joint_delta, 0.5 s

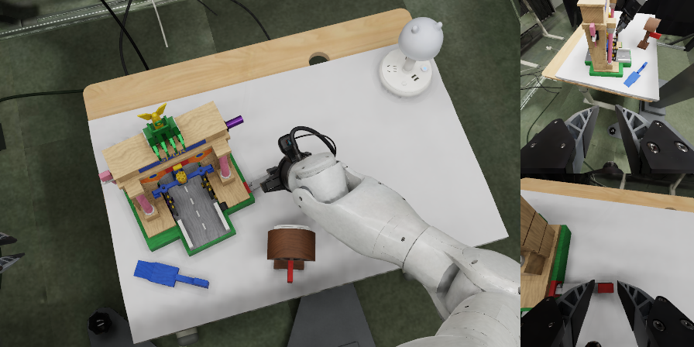R joints -68 -51 39 -82 66 36 -26, 459 -194 66, 49 10 -87, 19 -98 -1, 35. L joints 53 -17 -33 -78 -30 -2 -62, 390 328 222, 15 -60 -78, -97 -24 0, 26. Camera 83 -37 1230, 31 -8 -95, -26 -96 0

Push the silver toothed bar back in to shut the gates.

R509487493526491493512465 L500500500500500500500501
